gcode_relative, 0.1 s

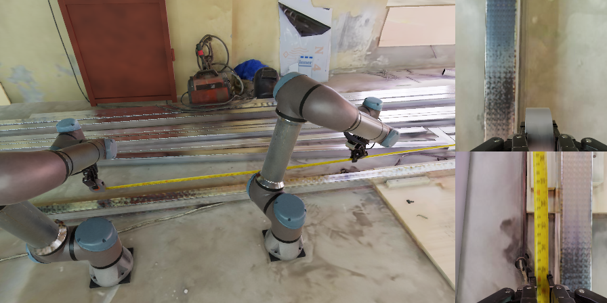R 325 -771 123, 1 -1 -100, -100 0 -1, 14. L 337 425 123, 0 -5 -100, 100 1 0, 28. Camera -620 -10 1003, 77 -12 -62, -15 -99 0

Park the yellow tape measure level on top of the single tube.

T1 G91 G1 X-3.0 Y5.3 Z-0.2 A0.0 B0.0 C0.0 S0.3
T2 G91 G1 X-2.2 Y5.4 Z-0.3 A0.0 B0.0 C0.0 S0.3
